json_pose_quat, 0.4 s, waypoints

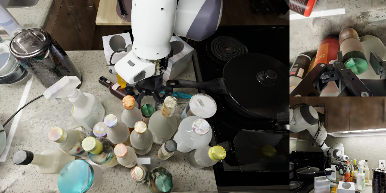R 733 -44 109, 25 -2 -97, 10 100 0, 51. Camera 936 -54 592, -45 0 -90, 0 100 0
{"arm": {"position": [0.733, -0.044, 0.109], "rotation": [0.127, 0.049, 0.991, -0.005], "gripper": 0.051}}

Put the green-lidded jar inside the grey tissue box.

{"arm": {"position": [0.735, -0.045, 0.110], "rotation": [0.128, 0.047, 0.991, -0.006]}}
